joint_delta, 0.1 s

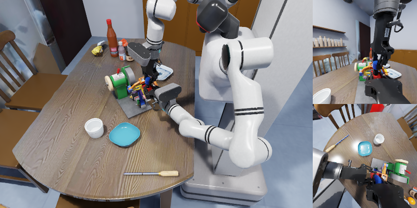R joints 116 97 -137 -61 -86 -96 -151, 300 45 266, 16 -11 -98, 79 -58 19, 27. L joints 10 -86 137 107 5 18 -30, 299 50 217, 63 -76 -16, -77 -63 -1, 30. Camera 158 725 807, 11 -70 -71, -99 -15 -1

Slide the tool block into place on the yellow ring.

R493508511497484493685492 L500500500500500500500470
